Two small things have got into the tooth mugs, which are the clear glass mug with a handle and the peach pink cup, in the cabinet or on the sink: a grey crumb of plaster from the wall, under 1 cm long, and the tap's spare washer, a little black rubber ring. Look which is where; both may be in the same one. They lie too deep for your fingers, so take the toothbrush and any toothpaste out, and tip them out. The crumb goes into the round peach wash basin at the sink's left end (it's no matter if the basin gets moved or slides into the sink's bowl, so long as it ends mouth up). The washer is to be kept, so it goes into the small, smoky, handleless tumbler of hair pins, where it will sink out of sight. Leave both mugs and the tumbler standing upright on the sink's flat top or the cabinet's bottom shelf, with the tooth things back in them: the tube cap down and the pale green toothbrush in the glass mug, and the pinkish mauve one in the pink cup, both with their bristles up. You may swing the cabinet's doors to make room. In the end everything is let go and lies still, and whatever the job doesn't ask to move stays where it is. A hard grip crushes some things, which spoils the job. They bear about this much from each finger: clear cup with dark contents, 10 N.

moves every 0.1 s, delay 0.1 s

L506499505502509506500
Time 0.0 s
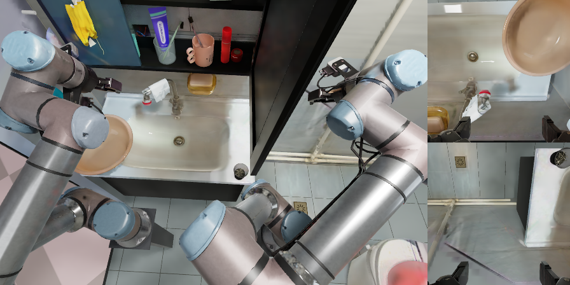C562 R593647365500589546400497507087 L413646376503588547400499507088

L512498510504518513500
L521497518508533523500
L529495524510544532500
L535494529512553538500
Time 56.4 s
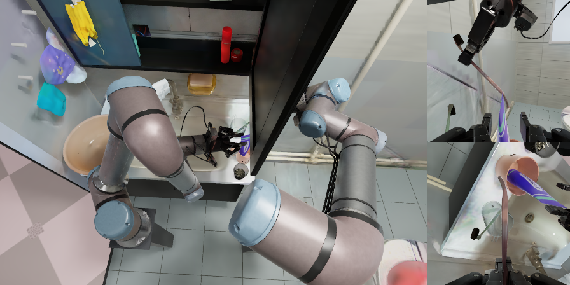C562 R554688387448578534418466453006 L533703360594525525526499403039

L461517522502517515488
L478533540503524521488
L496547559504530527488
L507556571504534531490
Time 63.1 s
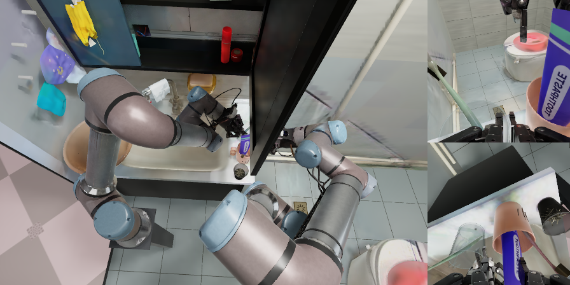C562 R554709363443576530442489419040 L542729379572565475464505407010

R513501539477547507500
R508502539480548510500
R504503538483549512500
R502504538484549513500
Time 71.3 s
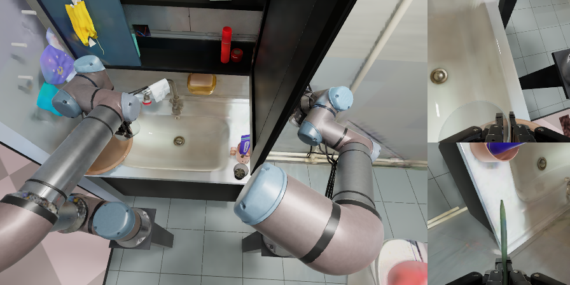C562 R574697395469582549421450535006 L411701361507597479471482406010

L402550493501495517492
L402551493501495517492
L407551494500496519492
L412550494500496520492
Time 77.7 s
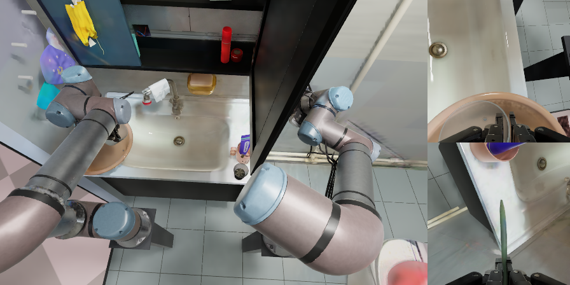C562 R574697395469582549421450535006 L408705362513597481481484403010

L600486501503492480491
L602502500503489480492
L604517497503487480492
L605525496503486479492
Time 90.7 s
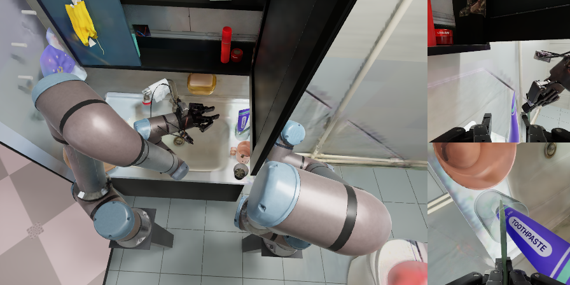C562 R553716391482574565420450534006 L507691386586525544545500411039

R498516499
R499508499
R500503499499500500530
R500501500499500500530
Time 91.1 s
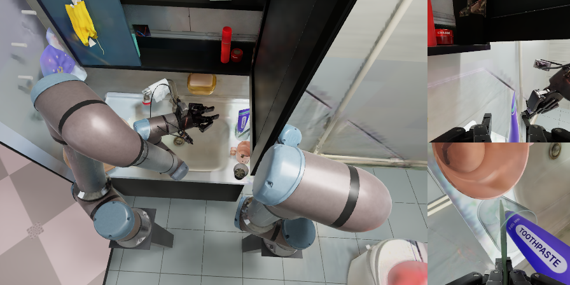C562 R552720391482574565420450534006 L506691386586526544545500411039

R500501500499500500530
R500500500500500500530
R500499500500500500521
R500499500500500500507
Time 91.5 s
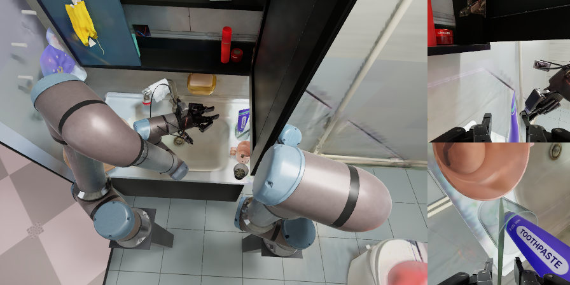C562 R552721391482574564421450535036 L506691386586526544545500411039

hold
hold
hold
hold
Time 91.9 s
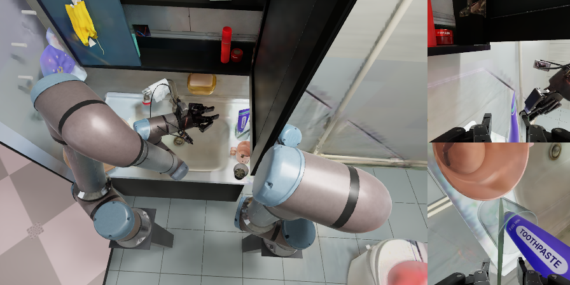C562 R552720391482574564421450535036 L506691385586525544545500411039

R502494491500496500500
R503488482500493500500
R505480470500488500500
R506474461500485500500
R506474462500485500500
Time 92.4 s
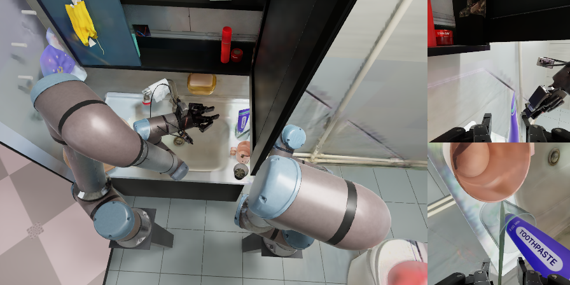C562 R553718387479574563419451531036 L507691385586525544545500411039

R505477465501486500500
R502485477501491500500
R500493487501495500500
R499498494
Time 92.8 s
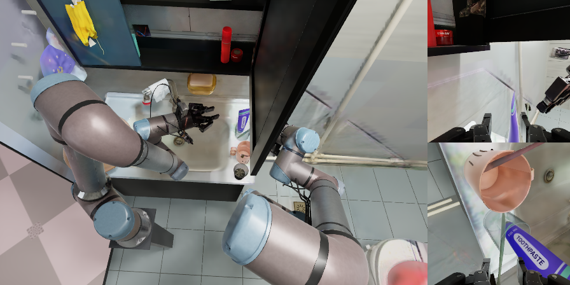C562 R555712379472574561415451521036 L507691385586525544545500411039

R499500498
hold
hold
hold
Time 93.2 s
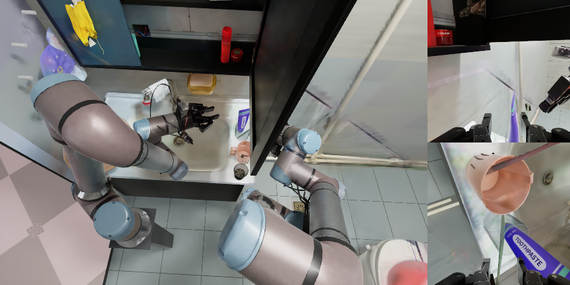C562 R555711378471574561415451520036 L507691385586525544545500411039

hold
hold
hold
hold
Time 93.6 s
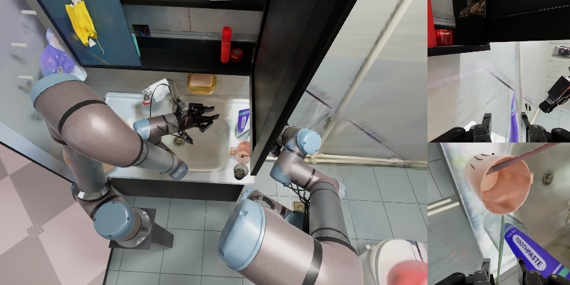C562 R554712378471574561415451520036 L507691385586525544545500411039

hold
hold
hold
hold
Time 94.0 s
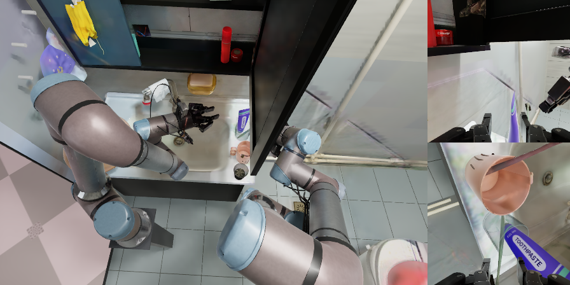C562 R554712378471574561415451520036 L507691385586525544545500411039

hold
hold
hold
hold
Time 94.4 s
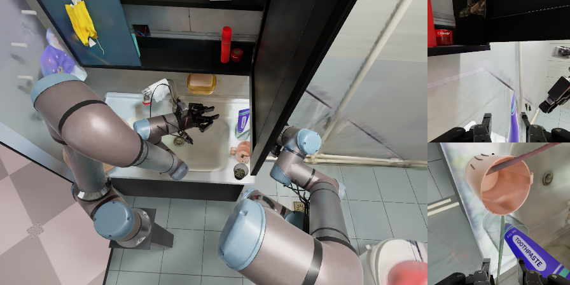C562 R554712378471574561415451520036 L507691385586525544545500411039

done
